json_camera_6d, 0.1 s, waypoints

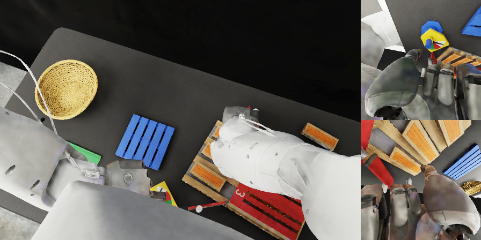R 127 33 823, -2 38 92, -52 78 -34, 47, tips -48 -69 197, -46 -125 196, -21 -78 98, -2 -81 93, 17 -87 81. L -79 197 706, 16 51 85, 87 -48 13, 31, tips -46 79 195, -43 118 194, -19 78 100, 0 81 94, 19 84 83. Camera 842, 0 -36 -93
{"right": {"position": [0.127, 0.033, 0.823], "rotation": [0.853, 0.489, -0.183, -0.522, 0.784, -0.336], "gripper": 0.047, "thumb": [-0.048, -0.069, 0.197], "index": [-0.046, -0.125, 0.196], "middle": [-0.021, -0.078, 0.098], "ring": [-0.002, -0.081, 0.093], "little": [0.017, -0.087, 0.081]}, "left": {"position": [-0.079, 0.197, 0.706], "rotation": [-0.469, -0.716, 0.517, 0.869, -0.478, 0.126], "gripper": 0.031, "thumb": [-0.046, 0.079, 0.195], "index": [-0.043, 0.118, 0.194], "middle": [-0.019, 0.078, 0.100], "ring": [0.000, 0.081, 0.094], "little": [0.019, 0.084, 0.083]}}

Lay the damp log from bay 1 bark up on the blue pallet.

{"right": {"position": [0.127, 0.040, 0.841], "rotation": [0.859, 0.483, -0.173, -0.512, 0.792, -0.333], "gripper": 0.050, "thumb": [-0.048, -0.069, 0.197], "index": [-0.046, -0.125, 0.196], "middle": [-0.021, -0.078, 0.098], "ring": [-0.002, -0.081, 0.093], "little": [0.017, -0.087, 0.081]}, "left": {"position": [-0.080, 0.197, 0.706], "rotation": [-0.476, -0.718, 0.508, 0.866, -0.483, 0.129], "gripper": 0.033, "thumb": [-0.045, 0.080, 0.195], "index": [-0.043, 0.117, 0.194], "middle": [-0.019, 0.078, 0.100], "ring": [0.000, 0.081, 0.094], "little": [0.019, 0.084, 0.083]}}
